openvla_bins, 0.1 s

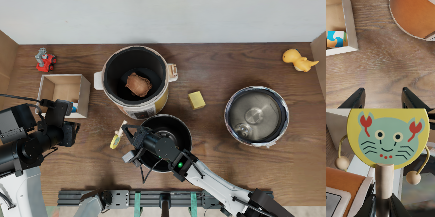R -129 66 630, -86 -44 26, -21 -16 -97, 14. L -303 57 606, 8 -19 98, 99 14 -5, 36. Camera 858, -1 -27 -96

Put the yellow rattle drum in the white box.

128 128 128 128 128 128 25 134 133 124 130 131 131 101
